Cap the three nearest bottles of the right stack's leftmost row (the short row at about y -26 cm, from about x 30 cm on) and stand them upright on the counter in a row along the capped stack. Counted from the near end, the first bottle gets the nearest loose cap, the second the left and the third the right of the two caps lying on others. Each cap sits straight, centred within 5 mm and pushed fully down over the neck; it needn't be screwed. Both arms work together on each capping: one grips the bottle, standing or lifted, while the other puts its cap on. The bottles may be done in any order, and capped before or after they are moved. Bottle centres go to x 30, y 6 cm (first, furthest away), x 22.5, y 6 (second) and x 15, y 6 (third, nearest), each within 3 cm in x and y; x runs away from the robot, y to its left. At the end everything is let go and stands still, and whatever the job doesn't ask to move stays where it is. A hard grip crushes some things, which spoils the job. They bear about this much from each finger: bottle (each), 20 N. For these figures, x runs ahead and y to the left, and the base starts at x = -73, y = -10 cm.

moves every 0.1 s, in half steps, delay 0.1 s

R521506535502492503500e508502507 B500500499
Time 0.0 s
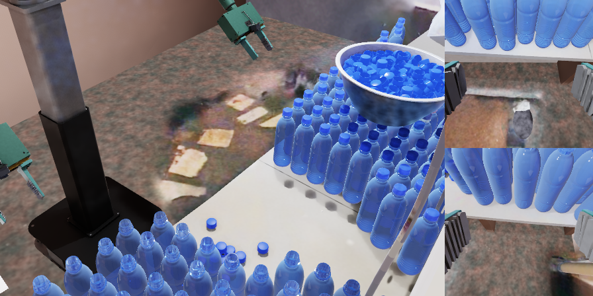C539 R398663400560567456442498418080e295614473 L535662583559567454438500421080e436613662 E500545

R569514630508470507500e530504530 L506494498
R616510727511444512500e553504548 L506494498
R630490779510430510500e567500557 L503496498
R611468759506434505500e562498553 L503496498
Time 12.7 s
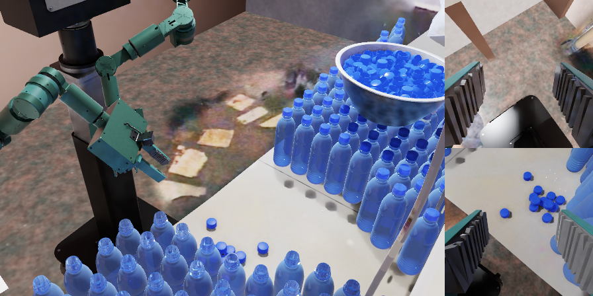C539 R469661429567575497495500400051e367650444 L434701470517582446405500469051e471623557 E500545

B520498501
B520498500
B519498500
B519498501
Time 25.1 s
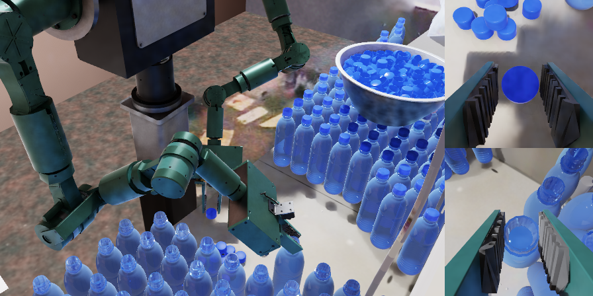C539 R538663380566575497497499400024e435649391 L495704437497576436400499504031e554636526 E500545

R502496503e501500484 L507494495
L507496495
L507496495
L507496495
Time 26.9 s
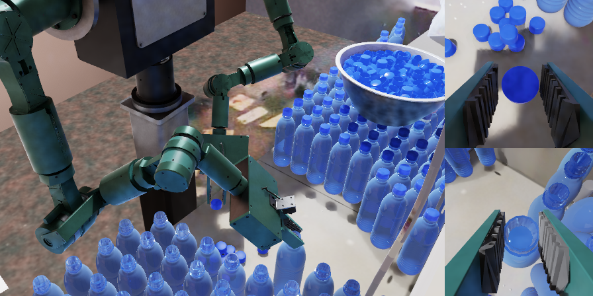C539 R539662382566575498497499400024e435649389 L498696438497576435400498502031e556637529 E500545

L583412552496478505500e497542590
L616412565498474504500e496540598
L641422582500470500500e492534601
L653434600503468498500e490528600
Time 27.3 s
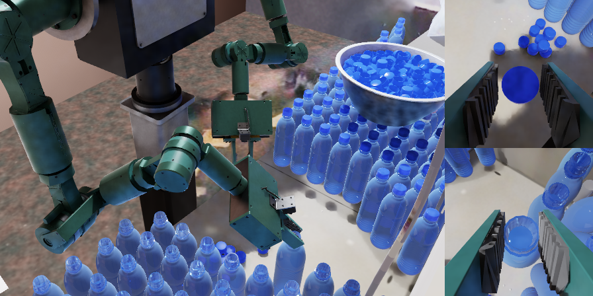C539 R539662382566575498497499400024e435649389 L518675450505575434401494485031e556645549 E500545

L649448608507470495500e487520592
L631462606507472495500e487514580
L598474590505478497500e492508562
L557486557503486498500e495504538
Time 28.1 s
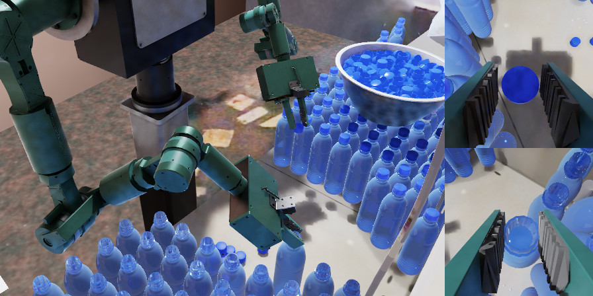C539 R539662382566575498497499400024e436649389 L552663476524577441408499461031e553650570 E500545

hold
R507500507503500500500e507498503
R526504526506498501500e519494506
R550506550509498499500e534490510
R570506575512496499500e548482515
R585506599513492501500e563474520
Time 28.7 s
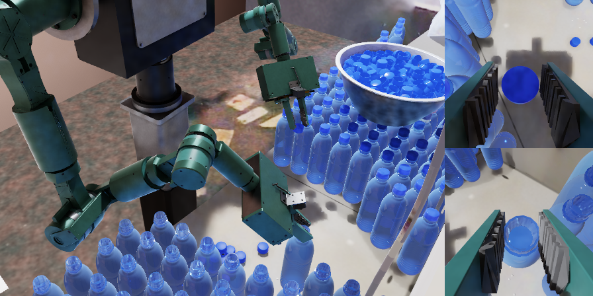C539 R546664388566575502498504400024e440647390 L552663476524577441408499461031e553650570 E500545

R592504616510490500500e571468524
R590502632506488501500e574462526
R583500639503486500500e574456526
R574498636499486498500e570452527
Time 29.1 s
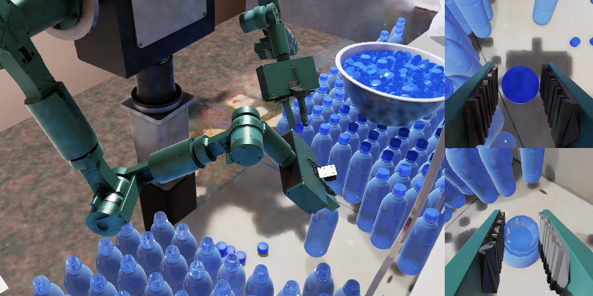C539 R564666413564576511505510401024e454640395 L552663476524577441408499461031e553650570 E500545

R562498627493488497500e566450527
R552498612489488498500e560450526
R543500592488488496500e550452523
R531500571489490495500e540460518
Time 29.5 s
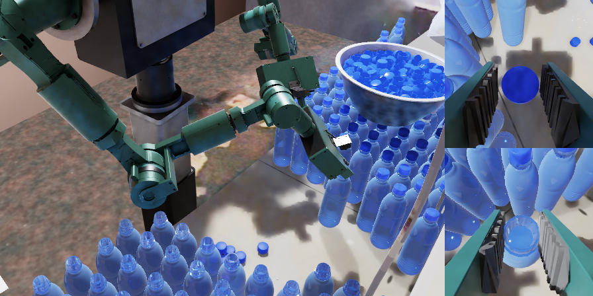C539 R576667439564576513514505401024e467630400 L552663477524577441408499461031e553650570 E500545

R522500548489494495500e526470513
R513500525493496497500e516482509
R506500508e507494503
hold
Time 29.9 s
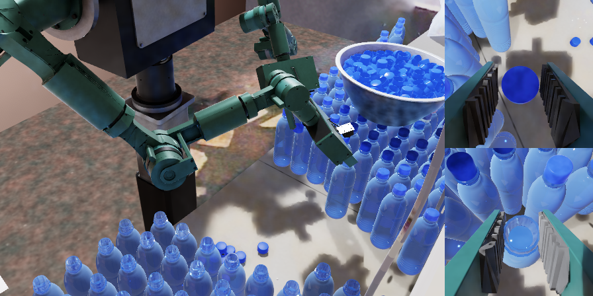C539 R580667447565575511518499402024e473625403 L552663477524577441408499461031e553650570 E500545

hold
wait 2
R502506503
R506514508
R506518508
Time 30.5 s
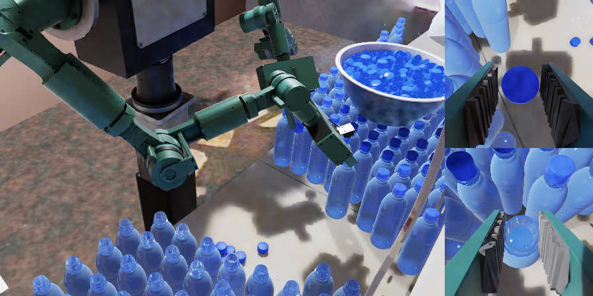C539 R580668448565575511518499402024e473624403 L552663477524577441408499461031e553650571 E500545

R503518505e509492489
R502518503e510492483 Le477506502
R503518500 Le471508501
R500518500
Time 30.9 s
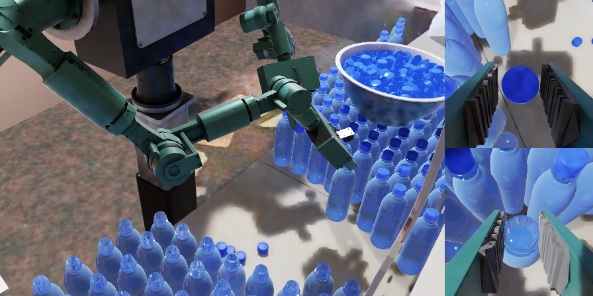C539 R581671448565575511518499402024e474623402 L553663477525577441408500461031e552650571 E500545

R500518500
R500512500500500500540e505496489
R500504500500500500540e508494490
R500502497500500500540
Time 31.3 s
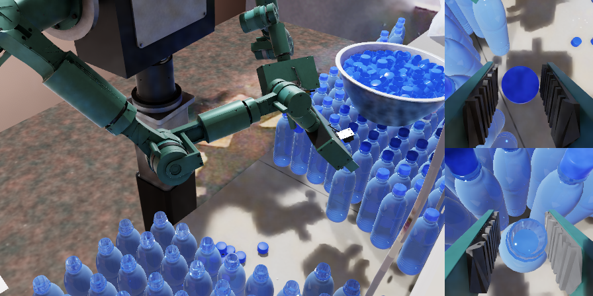C539 R582672450566574512519500402038e474623402 L553663477525577441408500461031e550650571 E500545

R499502498500502500534
R499502498498500501522
R499502498498500501511
hold
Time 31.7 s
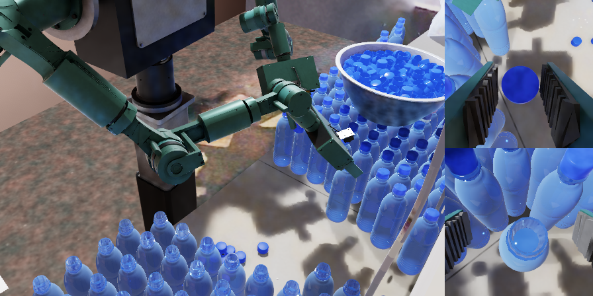C539 R582672450566574512519499402078e474622402 L553663477525577441408500461031e550650571 E500545

hold
hold
R500512500503500493500
R500522500502500486500
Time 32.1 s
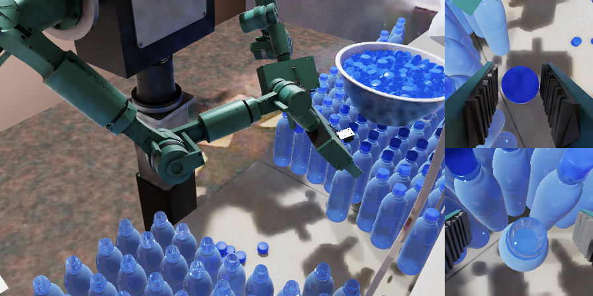C539 R582672450567573512519499402078e474623401 L553663477525577441408500461031e549650571 E500545

R497530500501502484500 Le476506500
R497528500501502484500 Le471506501
R497526500504500485500e477524484
R497526500504500485500e477522484
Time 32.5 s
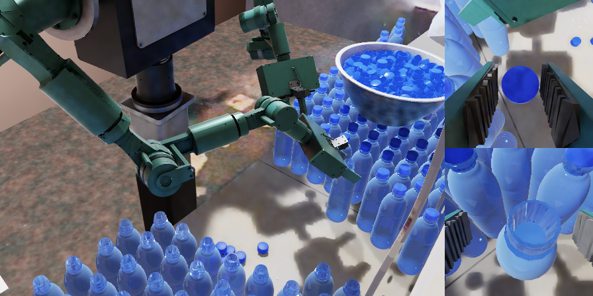C539 R582677450575565513518499402078e468629400 L552663477524577441408500461031e547651571 E500545

R497526500501502484500
R497528500501502484500 Le473506500
R497528500501500484500 L510500493500496500500e469506487
R497526500503500483500 L516500484500490500500
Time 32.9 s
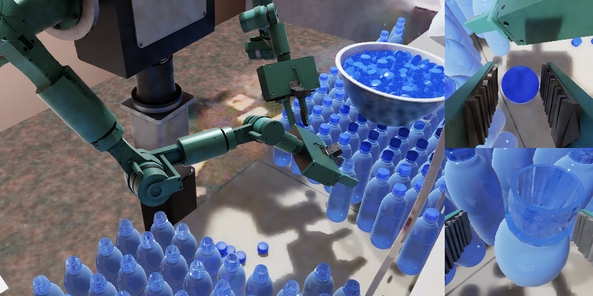C539 R582682451582555514517499401078e462634400 L553663477525577441408500461031e545651571 E500545

R497526500503502483500 L519500482500488500500
R497528500501502484500 L520500483500488500500
R496528501502500486495e474516523 L520500483500486500500
R497526502504500485495e474514533 L519500482500486500500e474502470
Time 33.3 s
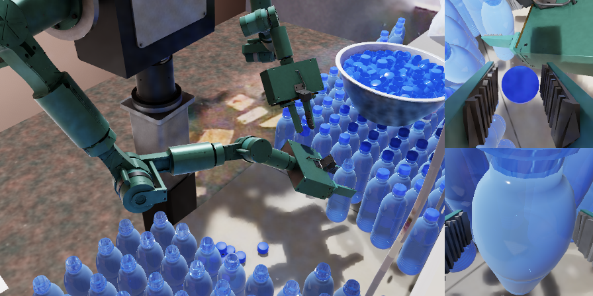C539 R582688449588545513516499401077e456638404 L557663473530577443412500453031e542652566 E500545

R498526501501502484495 L519500482502488499500e475500471
R495526503501502484495 L519500482500488500500
R495516503501500492495 L521500481500488500500
R495510503502500499495 L519500482500488500500
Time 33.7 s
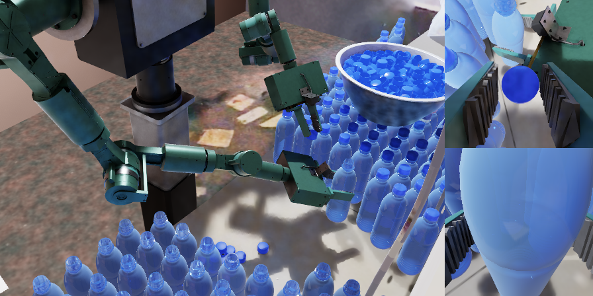C539 R581692449593535514515499401071e450640415 L561663469535577447417500445031e540651560 E500545

R500502503500500500495 L519500482500488500500
R501500502500500500495 L519502482500488500500
R500500500500500500495 L519500482500488500500
R500502500500500500495 L517500483500488500500
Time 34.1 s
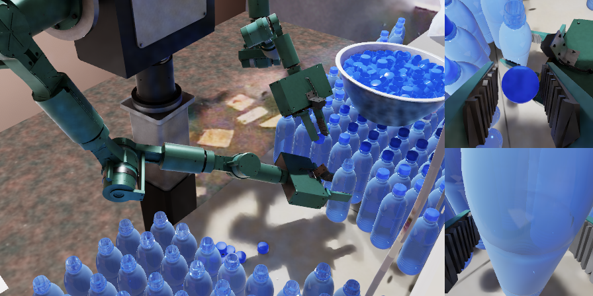C539 R581693449593534514515499401065e449640417 L564663466539577450421500438031e539651555 E500545

R500502500500500500495 L510502490502492499500e513496481
R500500500500500500495 L509502491502494499500e520494483
R500500500500500500495 L514502488500492500500
R500502500500500500495 L512500489500492500500
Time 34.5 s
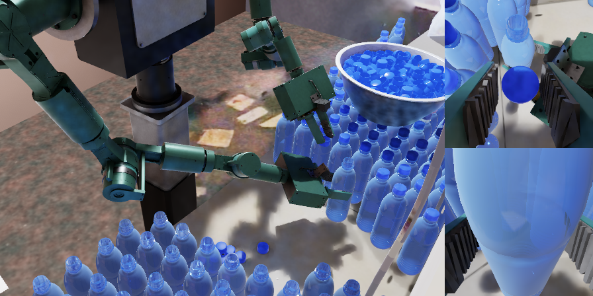C539 R581693449593534514515499401059e449640417 L568663462544577453427500432031e541649550 E500545

R500500500500500500495 L510500490501494502500
R500500500500500500495e503502490 L508502490501494502500
R500502500500500500508 L508502490500494500500e519494485
L507502493502494499500e522494487
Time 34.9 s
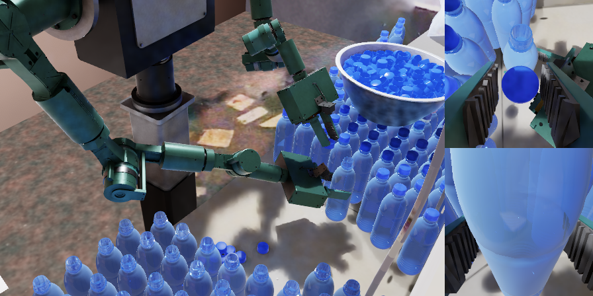C539 R581693450593534514515500401058e449640417 L570663460546577455430499428031e542648547 E500545

L508502494
L504502492500496500500
L504502492
L504502495501496502500e512494489
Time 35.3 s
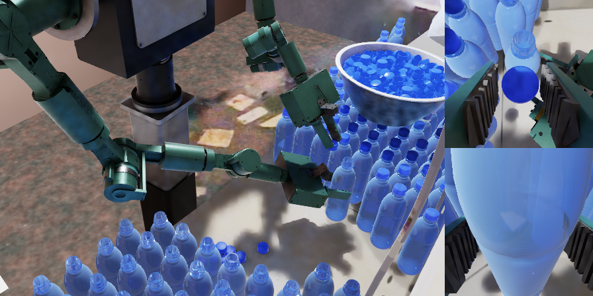C539 R581693450593534514515500401058e449640417 L572663459548577458433500426031e545647545 E500545

L504500495e516494489
L503500493500498500500
L502502496
L502502496500498500500
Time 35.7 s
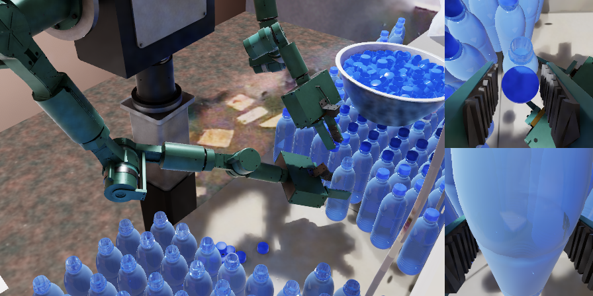C539 R581693450593534514515499401058e449640417 L572663457548577459435500424031e547646543 E500545

L502502496500496500500
L503502493e514494488
L503502493503498500500e518492487
L504500495503496500500
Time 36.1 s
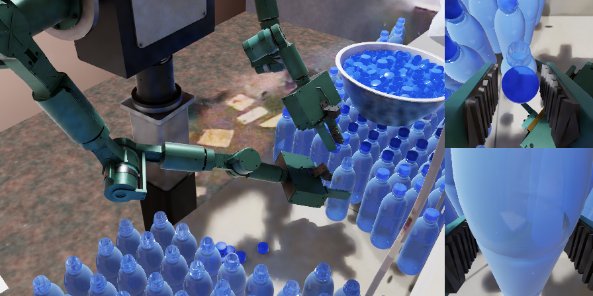C539 R581693450593534514515499401058e449640417 L573663456550577459437499422031e548645541 E500545

L503500493
Re505502489 L501502494
Re505502489
Le506498498
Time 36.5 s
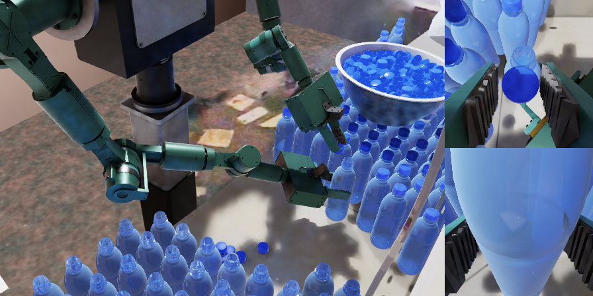C539 R581693450593534514514500401058e450640416 L574663455551577461439501421031e550644539 E500545

Le506498498
hold
hold
hold
